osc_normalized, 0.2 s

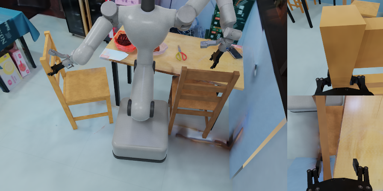R -22 -456 208, 16 18 -97, 99 -1 17, 70. L -66 713 27, -28 85 -45, 95 32 1, 35. Camera -1170 -72 1073, 67 4 -74, 10 -99 3

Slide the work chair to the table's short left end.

[0.000, 0.000, 0.000, 0.000, 0.000, 0.000, -1.00, 0.043, 0.020, 0.000, 0.004, -0.001, -0.017, 1.00]
